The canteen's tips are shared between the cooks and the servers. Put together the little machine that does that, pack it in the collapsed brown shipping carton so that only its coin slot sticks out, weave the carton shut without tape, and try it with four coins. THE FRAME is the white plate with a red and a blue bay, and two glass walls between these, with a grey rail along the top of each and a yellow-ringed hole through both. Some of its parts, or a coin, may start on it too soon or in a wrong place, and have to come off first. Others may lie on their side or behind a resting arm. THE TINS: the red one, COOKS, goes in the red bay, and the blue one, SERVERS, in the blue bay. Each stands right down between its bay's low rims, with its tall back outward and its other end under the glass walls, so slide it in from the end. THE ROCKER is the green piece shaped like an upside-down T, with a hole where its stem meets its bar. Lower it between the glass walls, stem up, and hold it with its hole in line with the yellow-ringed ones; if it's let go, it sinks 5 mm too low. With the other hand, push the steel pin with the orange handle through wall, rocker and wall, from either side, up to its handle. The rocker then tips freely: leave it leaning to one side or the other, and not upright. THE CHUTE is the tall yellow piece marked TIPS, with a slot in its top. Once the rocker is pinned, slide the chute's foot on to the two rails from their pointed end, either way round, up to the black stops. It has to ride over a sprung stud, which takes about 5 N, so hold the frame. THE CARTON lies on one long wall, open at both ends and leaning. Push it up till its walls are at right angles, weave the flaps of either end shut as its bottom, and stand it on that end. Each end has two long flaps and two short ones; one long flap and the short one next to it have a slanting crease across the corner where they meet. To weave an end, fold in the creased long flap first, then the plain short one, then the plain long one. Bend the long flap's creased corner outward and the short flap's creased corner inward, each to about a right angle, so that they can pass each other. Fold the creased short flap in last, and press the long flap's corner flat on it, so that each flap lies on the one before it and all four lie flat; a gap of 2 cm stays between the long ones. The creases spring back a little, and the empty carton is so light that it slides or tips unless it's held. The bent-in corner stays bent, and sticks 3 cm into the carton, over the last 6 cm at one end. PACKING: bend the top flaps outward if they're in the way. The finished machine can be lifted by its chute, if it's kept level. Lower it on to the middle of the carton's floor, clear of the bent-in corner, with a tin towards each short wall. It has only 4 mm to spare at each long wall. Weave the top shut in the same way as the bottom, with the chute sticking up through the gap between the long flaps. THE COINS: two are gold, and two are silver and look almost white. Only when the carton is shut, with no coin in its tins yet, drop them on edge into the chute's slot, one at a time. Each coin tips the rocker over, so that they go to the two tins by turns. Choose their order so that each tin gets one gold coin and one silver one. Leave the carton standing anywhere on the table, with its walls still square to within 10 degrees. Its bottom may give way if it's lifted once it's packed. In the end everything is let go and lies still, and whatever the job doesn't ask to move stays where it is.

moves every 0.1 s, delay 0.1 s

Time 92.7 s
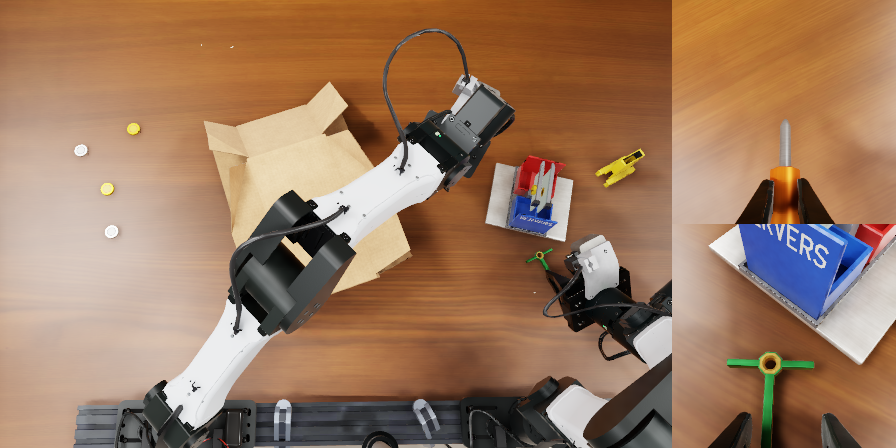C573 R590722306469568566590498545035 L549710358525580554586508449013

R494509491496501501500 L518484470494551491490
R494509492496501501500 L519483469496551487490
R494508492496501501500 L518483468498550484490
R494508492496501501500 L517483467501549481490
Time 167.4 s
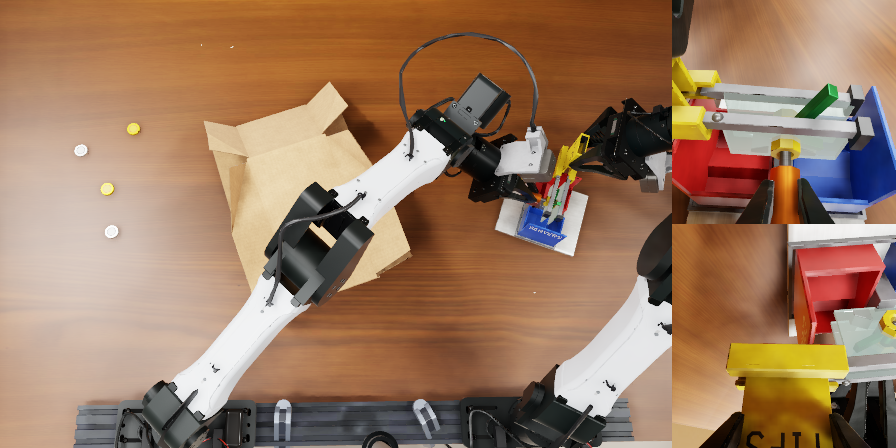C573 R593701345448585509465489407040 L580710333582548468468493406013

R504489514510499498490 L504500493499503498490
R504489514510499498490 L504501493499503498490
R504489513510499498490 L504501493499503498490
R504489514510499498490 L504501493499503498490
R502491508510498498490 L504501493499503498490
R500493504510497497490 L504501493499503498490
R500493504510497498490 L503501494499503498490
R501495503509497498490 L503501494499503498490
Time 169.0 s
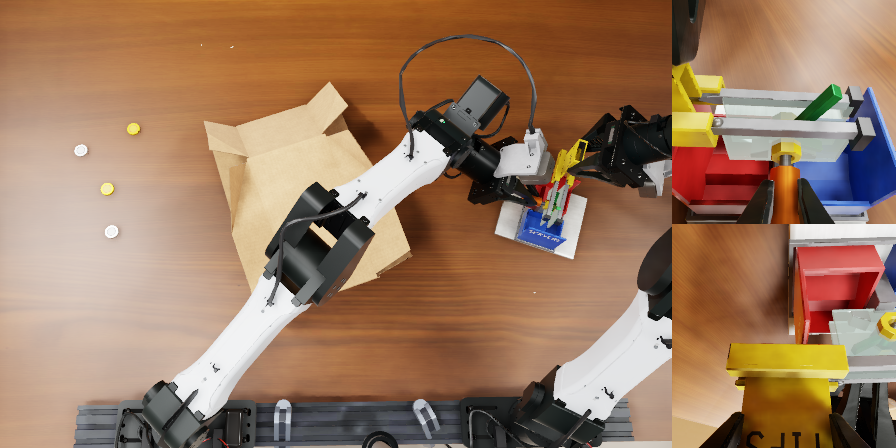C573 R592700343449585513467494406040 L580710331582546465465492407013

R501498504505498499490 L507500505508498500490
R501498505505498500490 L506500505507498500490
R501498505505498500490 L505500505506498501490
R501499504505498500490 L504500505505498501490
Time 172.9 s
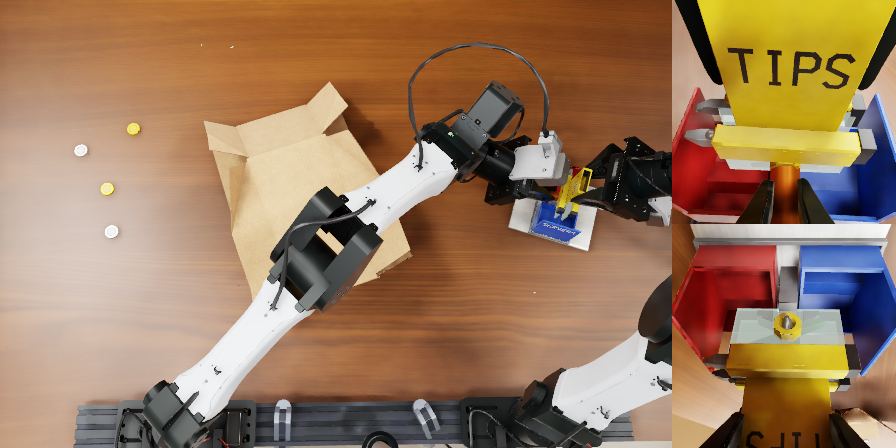C573 R592700331453586518469502405040 L587710334586544475471502404013

R485503484496499505490 L494502507499495505490
R485503485496499505490 L494502508500495505490
R485503487496499505490 L493502507501497504490
R486503490497499506490 L493502506501499504490
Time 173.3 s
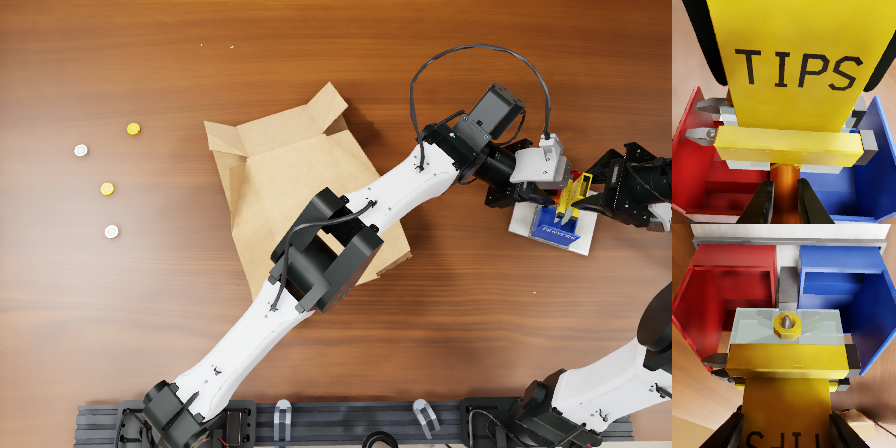C573 R592699329454587518469503405040 L587710332585544472469500405013

R486503491497499506490 L493502507501498504490
R487502494498499505490 L494501510502498502490
R488501495498499504490 L495501511503497501490
R488501495498499504490 L496501511502497502490
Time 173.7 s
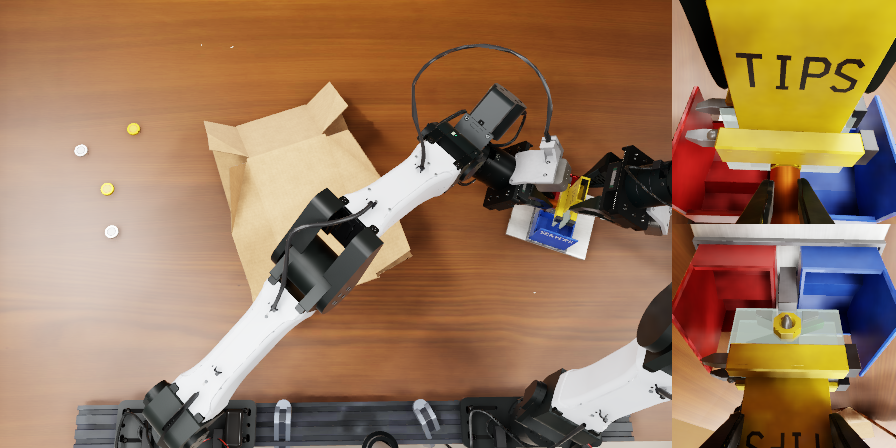C573 R591700328453587517468501405040 L586710330584546471468498405013

R489501495498499504490 L495501511502497502490
R489501495498499504490 L496500511502497501490
R489501496498499504490 L496501512502497501490
R489501496498499504490 L496501512501497501490
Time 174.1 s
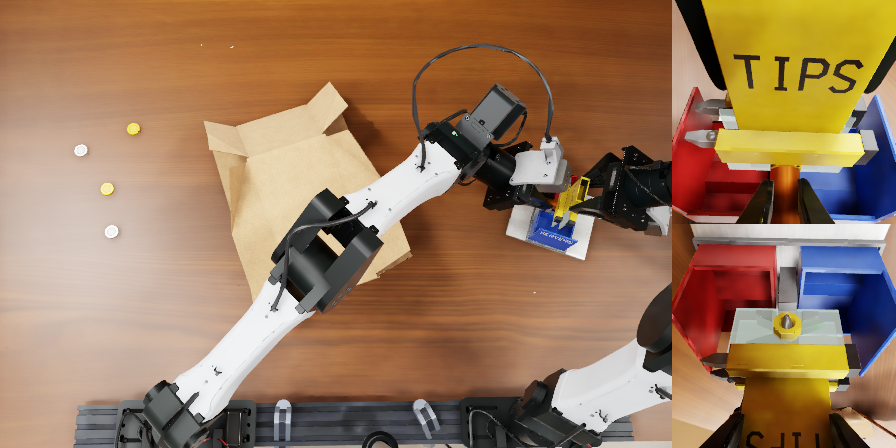C573 R591700328453586517468501405040 L586710330583547471467499405013

R489501495498499504490 L496501512501497501490
R489501496498499504490 L496501512501496501490
R489501496498499504490 L496501512501496501490
R489501496498499504490 L496501512501497501490
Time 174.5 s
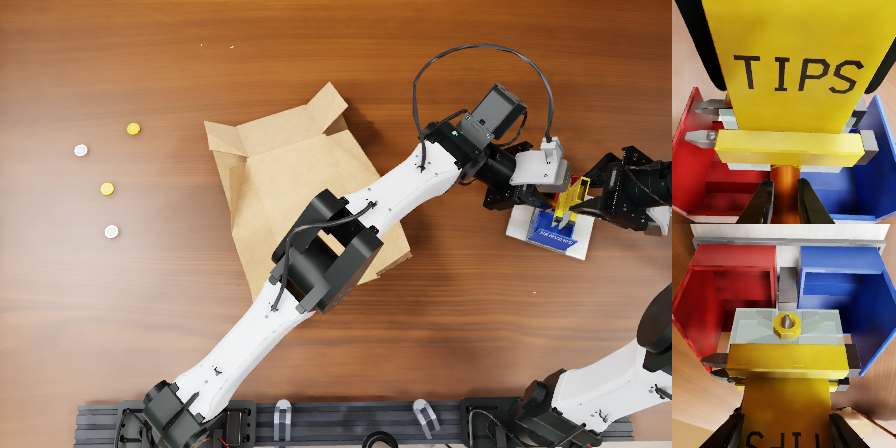C573 R591700328453586517468501405040 L586710330583547470467499405013

R489501496498499504490 L496501512501497501490
R489501496498499504490 L496501512502496501490
R497497502500499503490 L498491510503496499490
R505492508502499502490 L501483507503496498490
R504492508502499502490 L501483504503496499490
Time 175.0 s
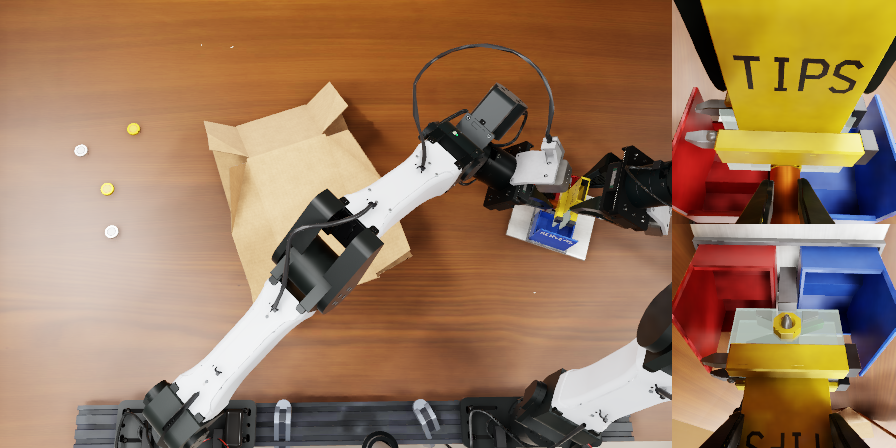C573 R591700328453587516468501405040 L587710330584546471467500406013

R500494508503499503490 L500484502502496500490
R498494509504499504490 L497484504501496501524
R497493510504499504490 L496484505500496500524
R497493510504500504490 L496483504500497500517
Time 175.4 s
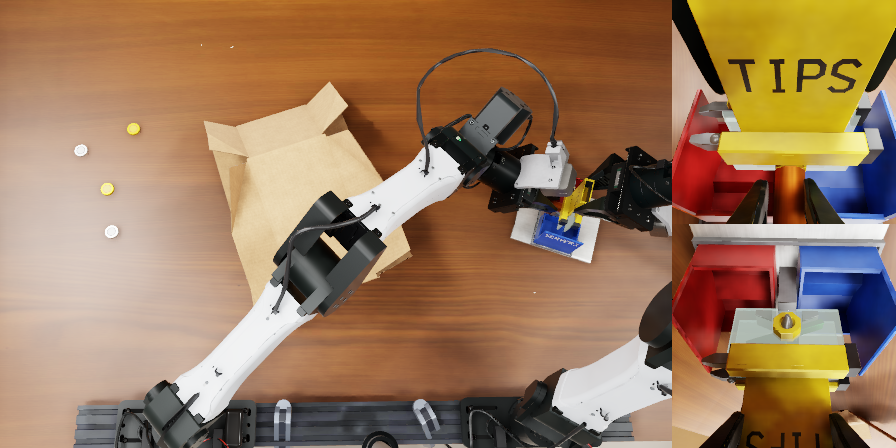C573 R592700327453587513469498405040 L588710330584547473469503405027

R499493514506500503490 L496483501
R499493513506500503490 L496482500
R499493513506500503490 L496482500
R499493513506500503490 L487472502
R499493513506500503490 L479462504
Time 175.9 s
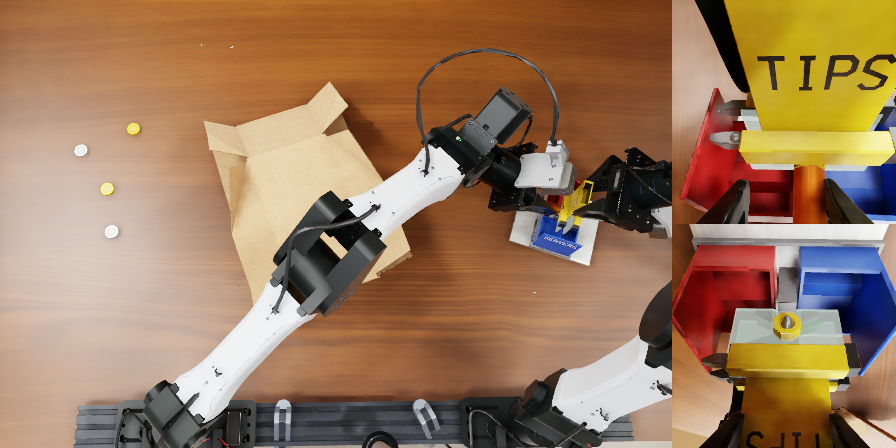C573 R592700326453587513469497405040 L588710331584548475470503405036

R501481513506500503490 L460450507
R504469514507501502490 L444440511500499498500
R514466516509503501490 L431436504500497497500
R523469519510505499490 L427438492500496497500
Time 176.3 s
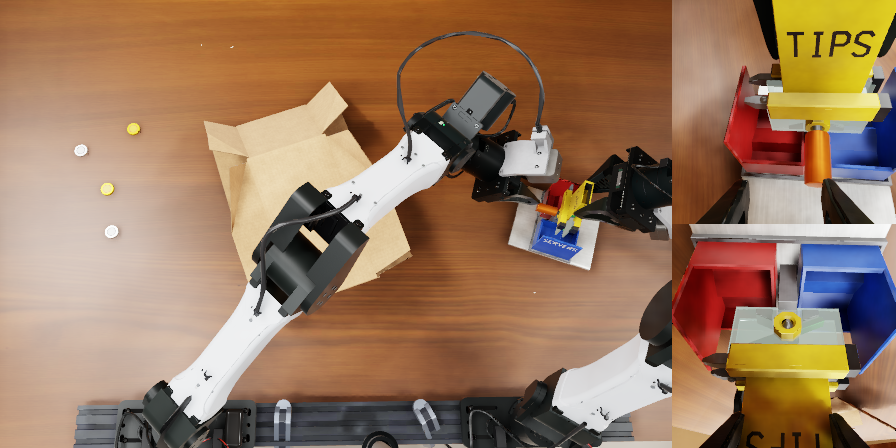C573 R591696325450586510469493405040 L576702334583551479474502403036

R537479518509510500490 L428445478499496498500
R547488515508514500490 L430453473498495499500
R549496512506516501490 L429461472497494499500
R547497511505515501490 L426467474496492500500
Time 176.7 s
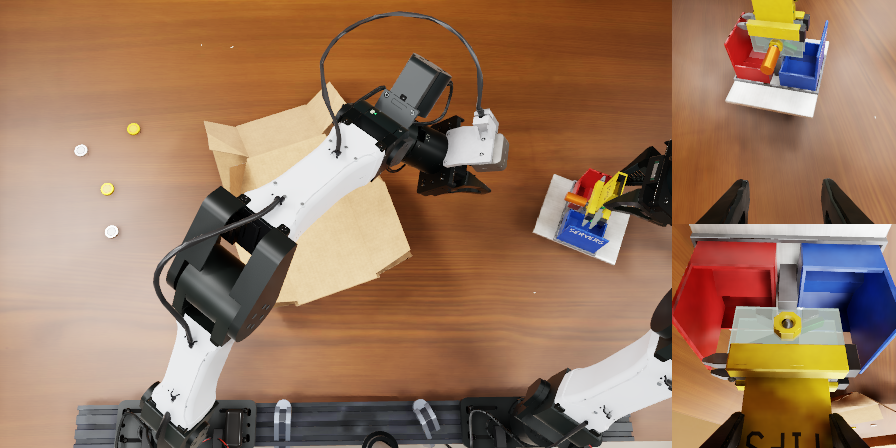C573 R602692326452586516459494409040 L553687330584553487483503401036

R538501514506512501490 L424471474496490500500
R530506514507510500490 L423473472497489500500
R519514514507507500490 L423475470497487499500
R511520513507504500490 L423477470497485499500
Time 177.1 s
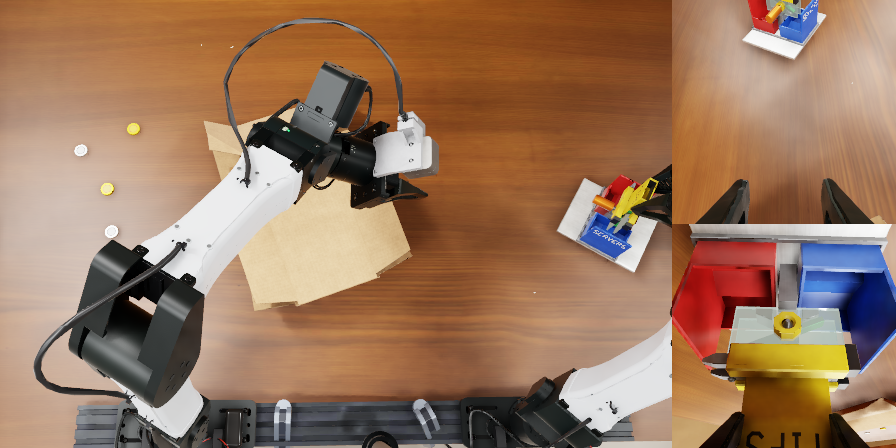C573 R613696326454586522448494415040 L528679325583556500498502400036

R503516509505503502490 L424480469496483499500
R500508507503502504490 L425483469496481499500
R501503506503502503490 L426486469496479499500
R502503506503502502490 L426488469496477499500
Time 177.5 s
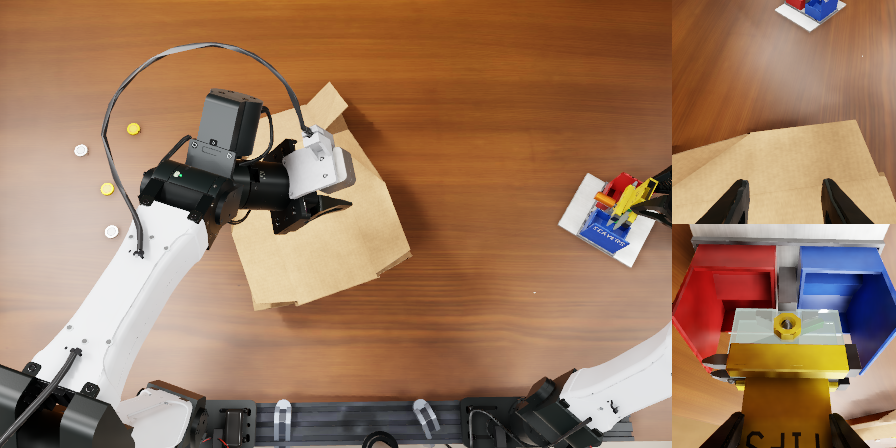C573 R615700328455586525447497415040 L501672318579558520522503403036

R502503506503502502490 L427490470496474498500
R502503506503502502490 L429492471497471498500
R502503506503502502490 L431494471497469498500
R502503506503502501490 L433496472497467497500
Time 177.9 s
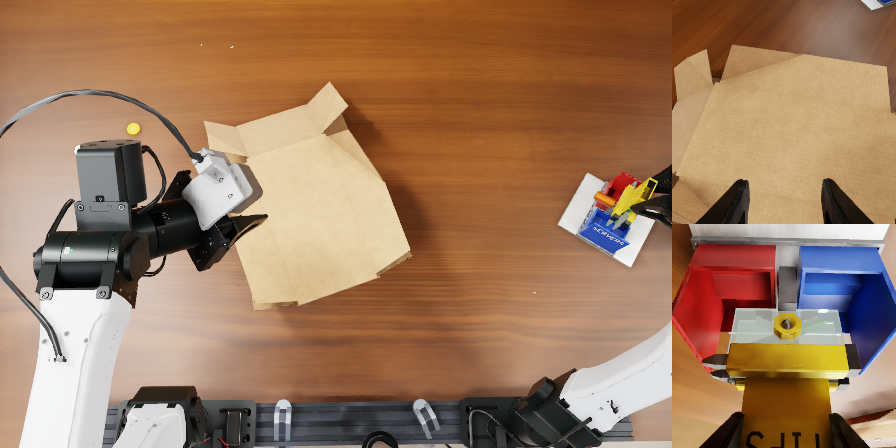C573 R615700328455586525447497415040 L476667312568561542551503414036

R502503506503502501490 L434500473497466497500
R502503504 L435504474497465497500
R502503504 L436509474498466496500
R502503504 L436513475498467496500
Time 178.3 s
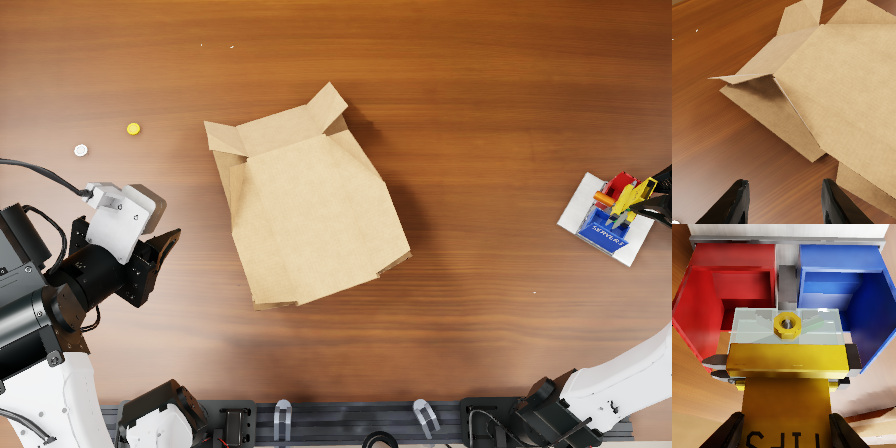C573 R614700328455585526446497416040 L446665303536564568587503451036

R502503504 L441517476499469496500
R502503504 L445518478500471495500
R502503504 L458518483501478495500
R502502503 L469516487501483495500
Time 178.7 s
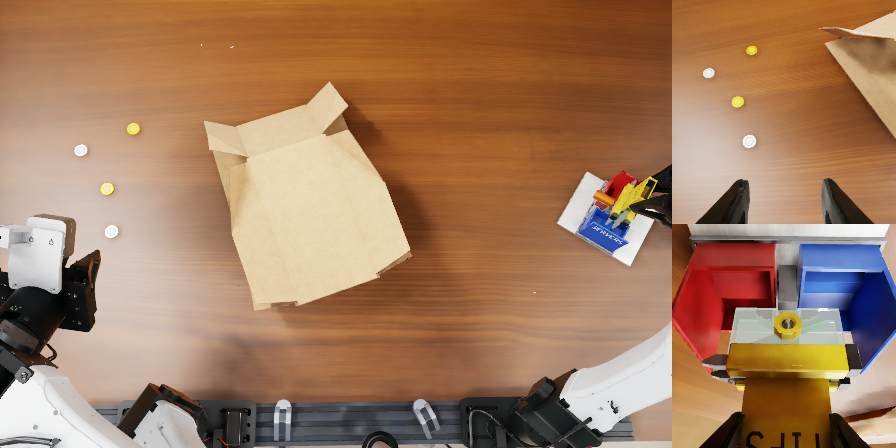C573 R614700329454585527446498416040 L422668295504565576599505490036

R501502502 L487522493502491493500
R501502501 L498528496502495493500
R501502501 L508523498502498492500
R501502501 L511513499503499492500
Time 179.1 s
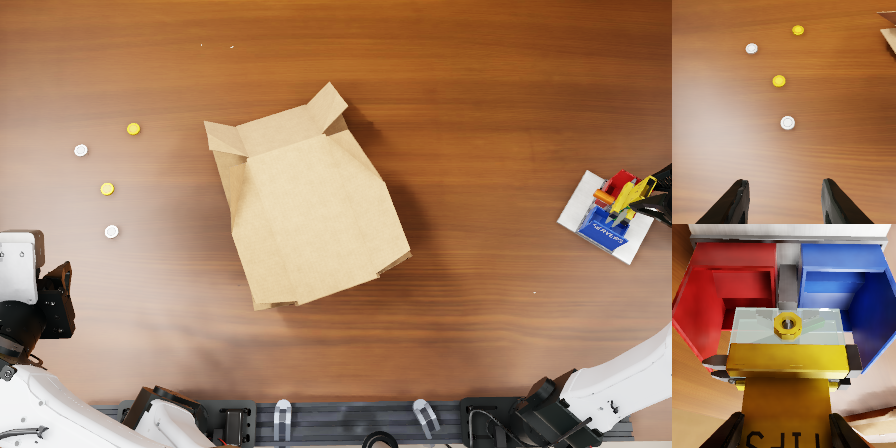C573 R614700329454585528446498416040 L413675293494567574600506502036

R501502501 L511505500504500493500
R501502501 L511503501504500494500
R501502500 L511503501504501494500
R501502500 L512503501504501494500
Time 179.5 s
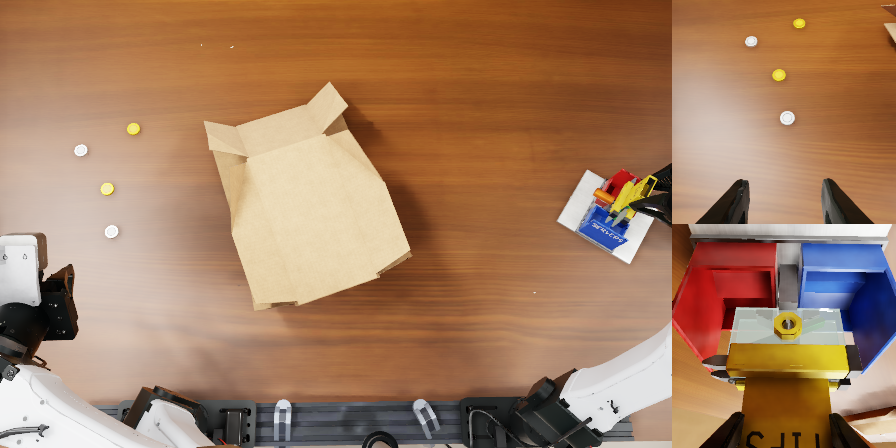C573 R614700329454584528446498416040 L413677292494567574600505503036

R501502499 L512503501504501493500
R501502499 L512503501504501493500
R501502499 L512503501504501493500
R501502499 L512503501504501494500
R501502499 L512503501504501494500
R501502499 L510501501504501494500
R501502499 L510500501504501494500
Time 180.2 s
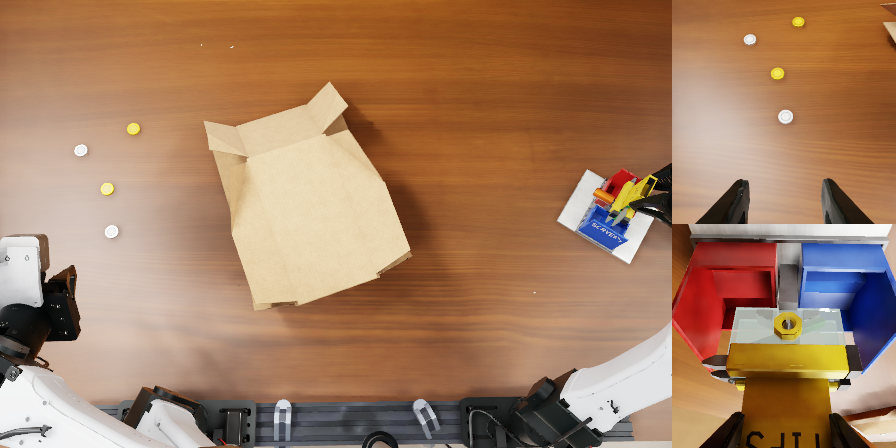C573 R614700329454584528446498416040 L413677292494567574600504504036

R501502499 L510500502504501495500
R501502499 L510500502504502495500
R501502499 L510501502504502495500
L510501502504502495500
L510501502504501494500
L510501502504501494500
L510501502504502494500
L510501502503502495500
R500501500499500500524 L510501502503502495500
R500501500499500500524 L510501502503501495500
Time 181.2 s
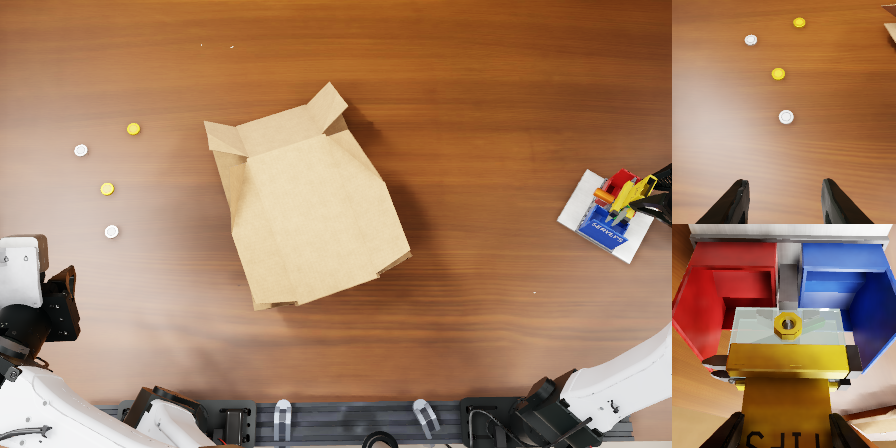C573 R615700329454584528445499416041 L413677292494567574600504504036

R500501500499500500521 L510501502503501495500
R499495500 L510501502503502495500
R499491501 L510501502503502495500
R499491501 L510501502503502495500
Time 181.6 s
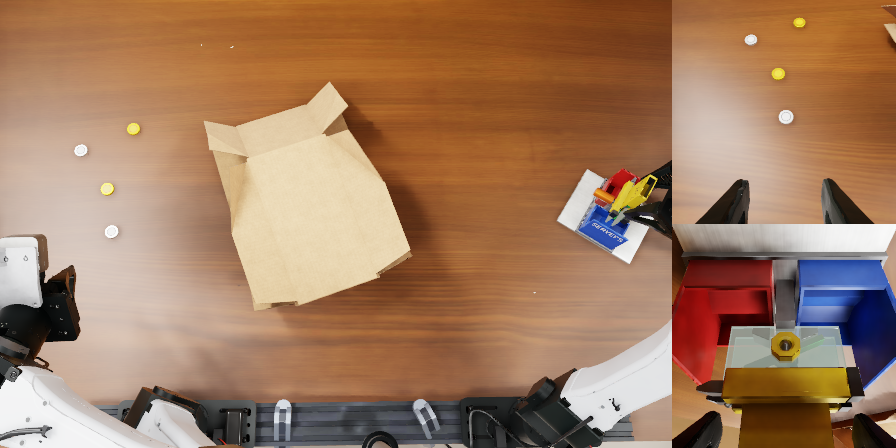C573 R615703329454585526446496416063 L413677292494567574600504504036

R499491501 L510501502503502495500
R507472501503500497500 L510501502503502495500
R515452502505500495500 L510501502503502495500
R523437500509499490500 L510501502503502495500
R526434496512498486500 L510501502503502495500
R515449493515494480496 L509501502503501495500
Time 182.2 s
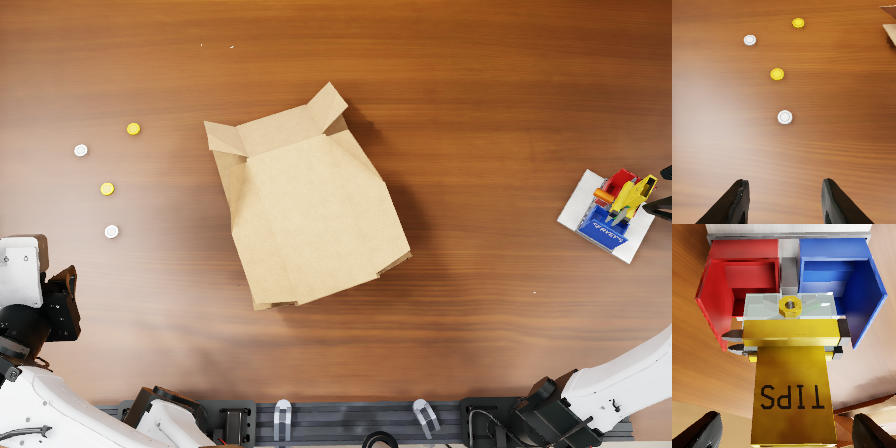C573 R617694328454585527444496417063 L413677292494567574600504504036

R506464495517491475500 L506500502503501497500
R497473497518489470493 L504499501
R492479497518488468495 L503499500
R489481500518488466493 L502499500
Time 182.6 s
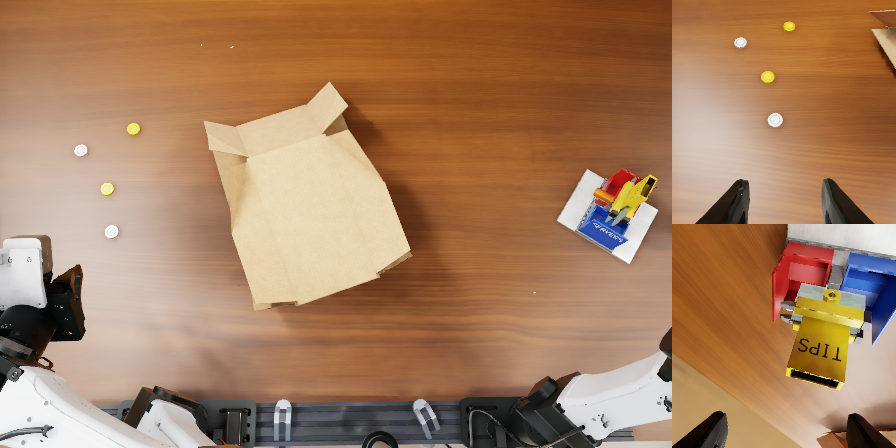C573 R623681327477587543452529417056 L415678293498565576600500503036

R488482500517487466495
R487486501515487465491
R487490501513487464493
R484497503508485463486
